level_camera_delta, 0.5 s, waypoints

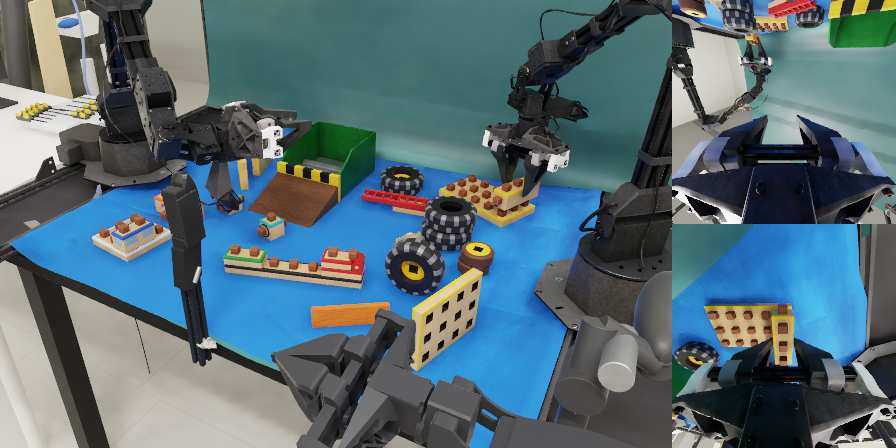R 332 481 949, 0 100 -1, 61 -1 -79, 31. L -62 327 869, 86 5 51, -51 3 86, 47. Camera 546, 0 51 86, 100 0 0

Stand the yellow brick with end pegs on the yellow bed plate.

R499504500500500500469 L500501500499499500501
